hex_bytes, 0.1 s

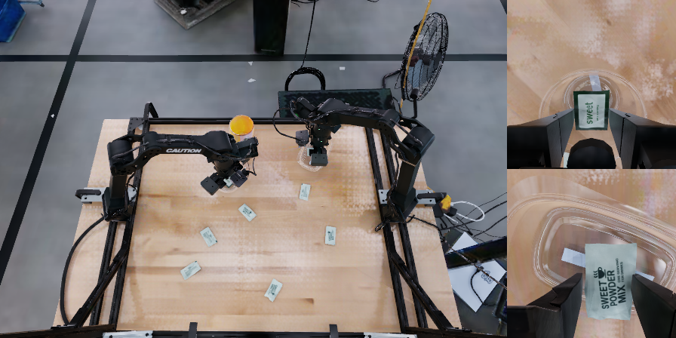R 216 984 518, 0 100 0, 5 0 100, 33. L -97 980 408, 0 100 0, 68 0 73, 37. Camera 1025, -1 91 41, 100 1 0

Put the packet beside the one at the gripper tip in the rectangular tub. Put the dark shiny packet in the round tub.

7FE8018218078077FC9C880780082480080080093A
